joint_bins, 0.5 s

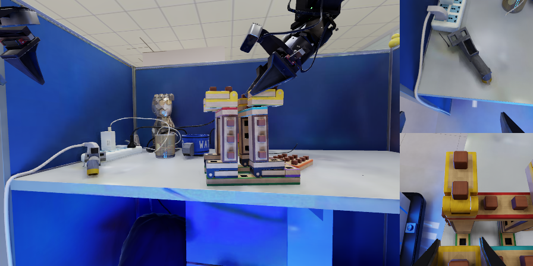R joints 8 100 89 -70 -47 -82, 332 -133 191, -2 74 -68, 100 3 0, 31. L joints 7 51 49 -37 8 8, 292 318 216, 76 -5 -65, -7 -100 0, 77. Camera -54 -23 124, 100 1 -4, 1 -100 -1

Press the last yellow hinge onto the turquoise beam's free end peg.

128 131 123 129 137 128 51 128 128 128 128 128 128 226
